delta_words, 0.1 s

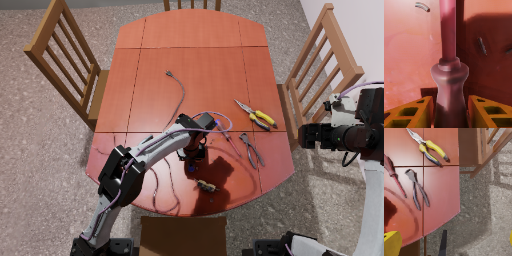R 341 562 284, 2 86 52, 100 -2 0, 94. L -23 847 331, 0 100 0, 100 0 -4, 32. Camera 876, -2 88 48, 100 3 0

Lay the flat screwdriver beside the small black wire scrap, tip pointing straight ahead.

R right 0 L left 2 down 12 away 4 ccw 1 tipleft 1 open 21
